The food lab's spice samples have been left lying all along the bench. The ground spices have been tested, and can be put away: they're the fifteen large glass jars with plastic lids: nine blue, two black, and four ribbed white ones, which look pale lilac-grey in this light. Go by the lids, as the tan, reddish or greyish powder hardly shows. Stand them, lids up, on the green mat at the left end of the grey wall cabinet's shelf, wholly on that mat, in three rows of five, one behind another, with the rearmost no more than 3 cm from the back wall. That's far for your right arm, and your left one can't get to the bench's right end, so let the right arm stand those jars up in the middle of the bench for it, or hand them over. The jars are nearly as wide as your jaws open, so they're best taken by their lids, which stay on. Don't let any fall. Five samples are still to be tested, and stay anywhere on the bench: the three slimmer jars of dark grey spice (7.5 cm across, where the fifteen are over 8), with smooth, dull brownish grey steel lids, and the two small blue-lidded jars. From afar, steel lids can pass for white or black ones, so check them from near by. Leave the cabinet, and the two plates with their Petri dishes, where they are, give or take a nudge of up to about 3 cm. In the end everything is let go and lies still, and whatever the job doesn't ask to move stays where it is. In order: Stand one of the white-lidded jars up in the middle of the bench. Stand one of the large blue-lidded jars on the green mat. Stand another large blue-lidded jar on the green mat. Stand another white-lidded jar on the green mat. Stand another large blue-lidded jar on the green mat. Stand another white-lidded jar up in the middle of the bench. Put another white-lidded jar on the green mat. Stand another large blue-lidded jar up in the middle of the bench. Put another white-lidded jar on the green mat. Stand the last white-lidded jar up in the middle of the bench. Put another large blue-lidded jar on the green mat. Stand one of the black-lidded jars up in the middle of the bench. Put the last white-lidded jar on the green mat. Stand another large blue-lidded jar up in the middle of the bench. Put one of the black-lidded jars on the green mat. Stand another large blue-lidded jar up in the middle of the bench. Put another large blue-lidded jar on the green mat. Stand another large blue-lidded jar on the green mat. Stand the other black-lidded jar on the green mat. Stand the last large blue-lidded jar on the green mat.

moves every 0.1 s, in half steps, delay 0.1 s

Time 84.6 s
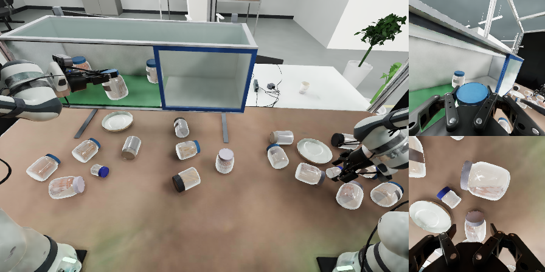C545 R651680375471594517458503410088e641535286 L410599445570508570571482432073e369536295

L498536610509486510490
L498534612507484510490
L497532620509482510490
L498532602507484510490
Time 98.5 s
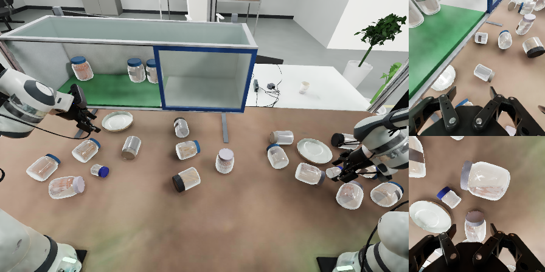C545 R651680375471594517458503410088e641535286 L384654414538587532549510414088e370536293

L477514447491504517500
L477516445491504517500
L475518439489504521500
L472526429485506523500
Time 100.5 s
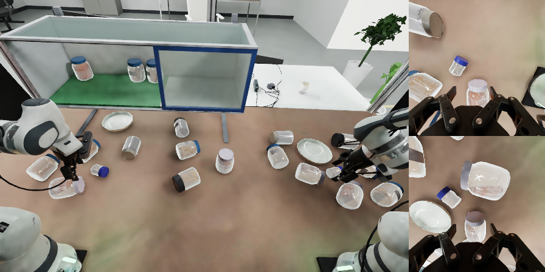C545 R651680375471594517458503410088e641535286 L372680368494600495523496403088e375536282

L481492487497498510500
L481492487497498510500
L479492489499498510500
L482490495498496508500
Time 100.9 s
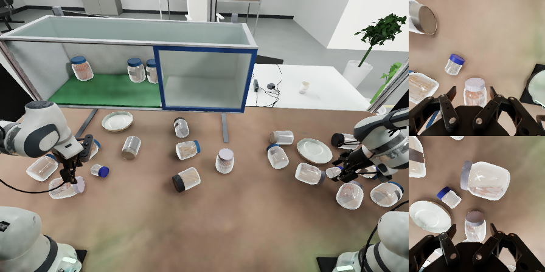C545 R651680375471594517458503410088e641535286 L372681365492599493521495402088e376536282

L484486499500496506500
L484484503500494506500
L484484505502494506500
L484484505502496506500
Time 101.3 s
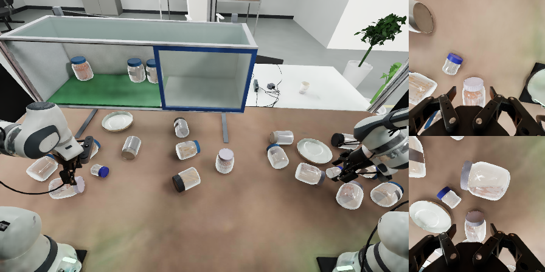C545 R651680375471594517458503410088e641535286 L371681364491599492522495403088e376536281

L484484505502496506500
L486484503
L492488502
L496492502
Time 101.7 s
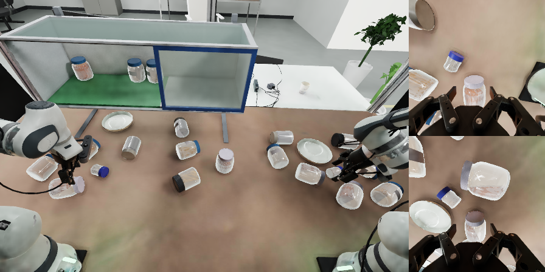C545 R651680375471594517458503410088e641535286 L370680365489599493523496403088e376536280

hold
hold
L500504502
L500504502
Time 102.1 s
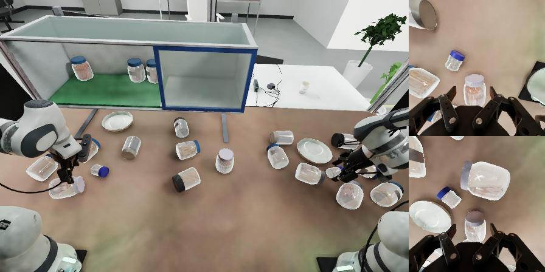C545 R651680375471594517458503410088e641535286 L369679365489599493523496403088e376536279

L500504502
L500504502
L500504502
L500504502
L500504502
L500504502
L500504502
L500504502
L500504502
L500504502
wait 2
L500500504
L500498506
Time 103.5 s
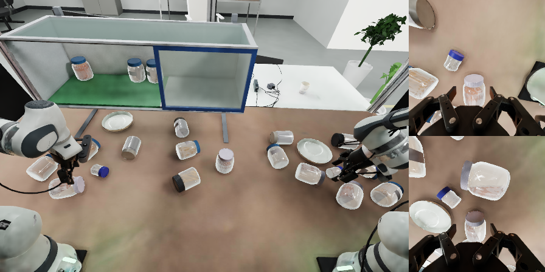C545 R651680375471594517458503410088e641535286 L369679365489599493523496403088e376536280

L500498506
L500500504
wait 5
L498524498
L496550496
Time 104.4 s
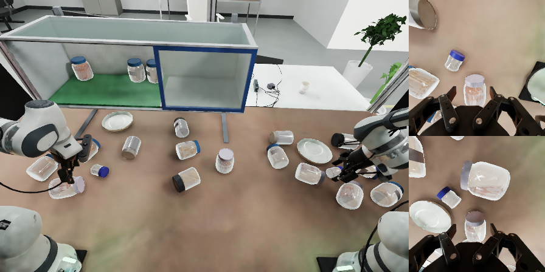C545 R651680375471594517458503410088e641535286 L369680365489599494523496403088e376536282

L494572492
L491582486
L493576484
L493562484
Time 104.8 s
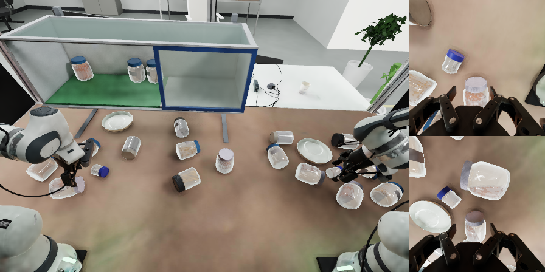C545 R651680375471594517458503410088e641535286 L368689365489599494522497402088e376536291

L495548488
L496536492
L496526494
L496516496
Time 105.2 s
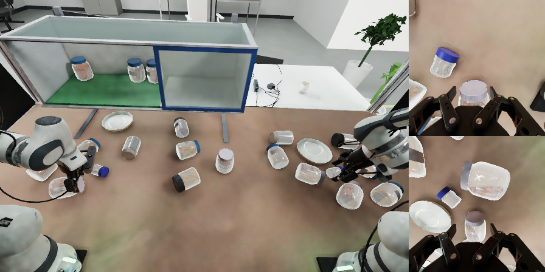C545 R651680375471594517458503410088e641535286 L368696364489599493522496403088e376536301

L496514498
L496514498
L496516498
L498512498
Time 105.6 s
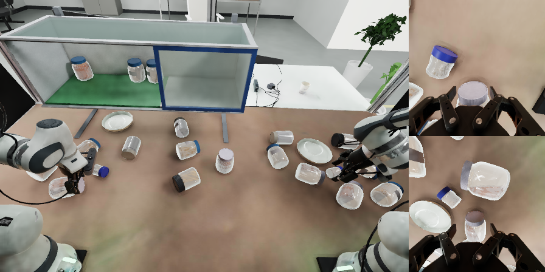C545 R651680375471594517458503410088e641535286 L368699364489599493522496403088e376537304

L498510498
L498508500
L498506500
L496506500
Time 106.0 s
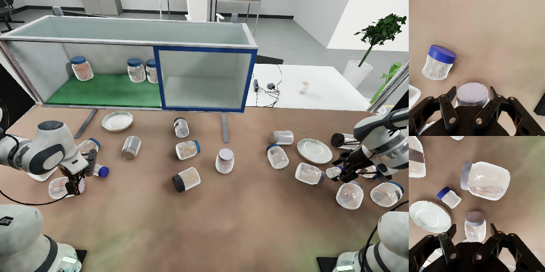C545 R651680375471594517458503410088e641535286 L368700363489599493522496403088e375538307

L496504498
L498502498
hold
hold
